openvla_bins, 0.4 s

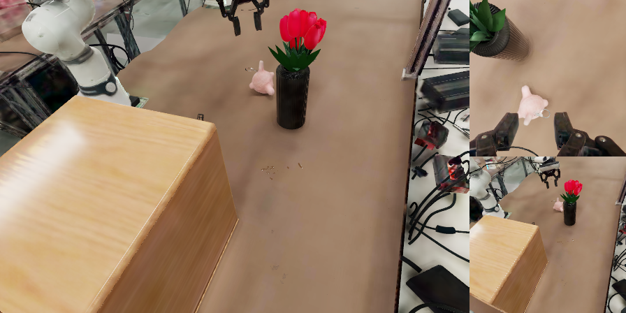R 39 -376 829, 17 67 72, -98 21 4, 43. Camera 652, -12 -65 -75

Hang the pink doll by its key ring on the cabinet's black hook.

138 125 161 137 160 156 175
